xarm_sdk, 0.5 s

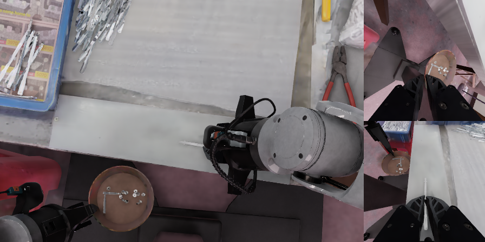R 224 -34 15, 1 50 -87, 100 -4 -1, 5. L 92 158 -45, 26 -45 -85, 43 -73 52, 3. Camera 146 10 871, 13 1 -99, 11 -99 0
right.set_servo_cartesian([224.0, -33.6, 14.9, -179.4, -29.9, 87.2])
right.set_gripper_position(55)
left.set_servo_cartesian([91.9, 158.2, -45.5, 148.5, 0.1, 30.5])
left.set_gripper_position(29)

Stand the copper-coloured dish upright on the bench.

right.set_servo_cartesian([228.4, -34.1, 17.9, -180.0, -30.0, 87.2])
right.set_gripper_position(220)
left.set_servo_cartesian([87.3, 163.6, 33.1, 148.4, 0.0, 30.7])
left.set_gripper_position(0)
